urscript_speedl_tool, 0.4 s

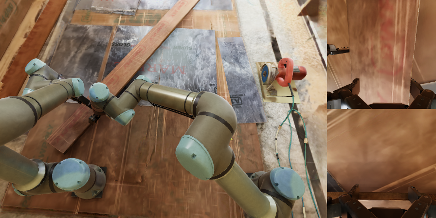R -339 939 459, -28 95 14, -52 -3 -85, 88. L -414 923 512, 42 90 -9, -79 41 47, 88. Camera 992, -1 88 47, 100 1 0

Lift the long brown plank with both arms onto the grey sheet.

speedl(in_tool([-0.005, 0.001, 0.002, 0.00, 0.00, 0.00]), a=5) # right
rq_move(0) # right
speedl(in_tool([0.000, 0.006, 0.000, 0.01, 0.00, 0.02]), a=5) # left
rq_move(0) # left
